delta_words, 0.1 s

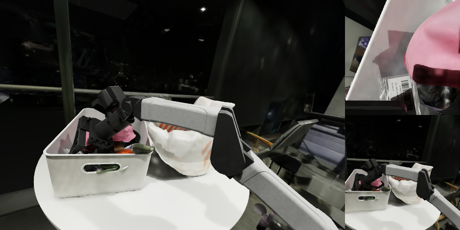R -229 298 355, -72 69 3, 56 56 61, 63. Camera 415, 5 30 95, 98 -18 0

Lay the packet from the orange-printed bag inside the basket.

R right 7 down 13 away 7 cw 4 tipright 4 close 6
